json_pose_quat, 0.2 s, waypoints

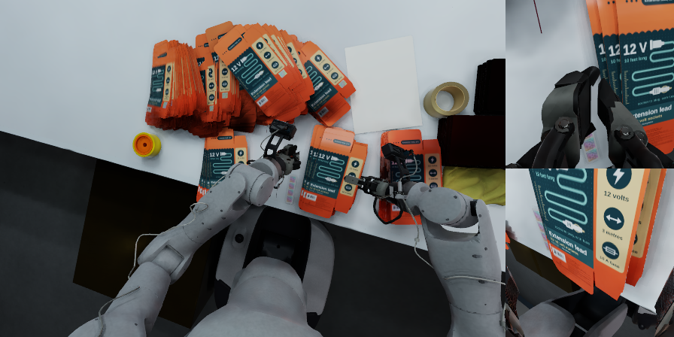R 369 -163 99, 3 57 -82, -2 -82 -57, 120. L 405 42 115, 41 -36 -84, -12 -93 34, 0. Camera 378 41 859, -7 17 -98, 24 -96 -18
{"right": {"position": [0.369, -0.163, 0.099], "rotation": [0.298, -0.954, 0.016, -0.011], "gripper": 0.120}, "left": {"position": [0.405, 0.042, 0.115], "rotation": [0.182, 0.959, -0.019, 0.218], "gripper": 0.000}}

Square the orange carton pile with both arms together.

{"right": {"position": [0.377, -0.160, 0.099], "rotation": [0.285, -0.958, 0.013, -0.008], "gripper": 0.121}, "left": {"position": [0.405, 0.043, 0.115], "rotation": [0.182, 0.959, -0.019, 0.217]}}
